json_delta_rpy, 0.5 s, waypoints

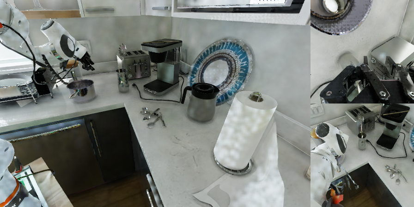R 600 405 217, 60 27 -75, 43 68 59, 42. Camera 147 -557 527, 63 57 -53, 66 -75 -1

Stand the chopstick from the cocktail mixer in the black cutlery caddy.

{"arm": {"position": {"x": 83.6, "y": -99.4, "z": 11.8}, "rotation": {"roll": -19.5, "pitch": -9.4, "yaw": -15.2}, "grip": 0.47}}
